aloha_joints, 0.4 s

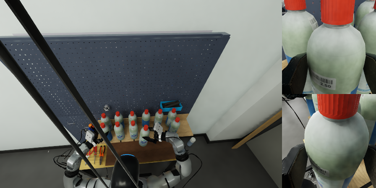R joints -77 -81 10 -1 86 65 49, 262 -86 481, 27 92 -28, 94 -31 -13, 58. L joints -11 75 54 -25 -95 57 -10, 281 187 462, 85 -53 -6, -53 -85 2, 57. Camera -41 -61 1145, 70 2 -72, 4 -100 1
[-0.191, 1.318, 0.947, -0.436, -1.652, 0.987, -0.173, 0.70, -1.340, -1.410, 0.173, -0.010, 1.501, 1.140, 0.856, 0.71]

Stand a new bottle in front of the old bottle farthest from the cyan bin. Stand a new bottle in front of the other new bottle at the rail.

[-0.242, 1.304, 0.955, -0.422, -1.640, 0.997, -0.157, 0.20, -1.357, -1.333, 0.155, -0.050, 1.606, 1.162, 0.299, 0.21]
